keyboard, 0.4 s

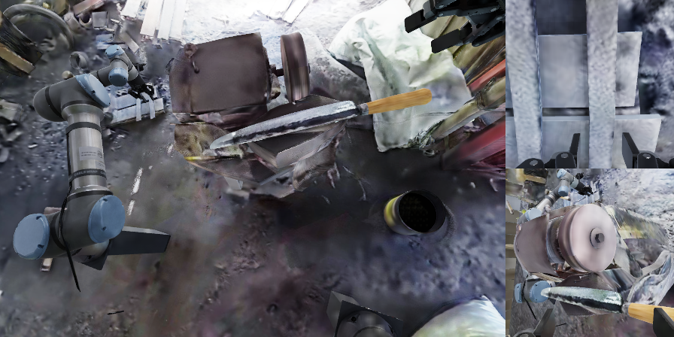R 197 385 303, -71 70 7, 70 71 8, 88. L -767 1265 773, 5 97 -24, 98 0 20, 42. Camera 1335, -14 95 27, 99 15 0

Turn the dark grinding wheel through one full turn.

L> d6 r95 s30 z40
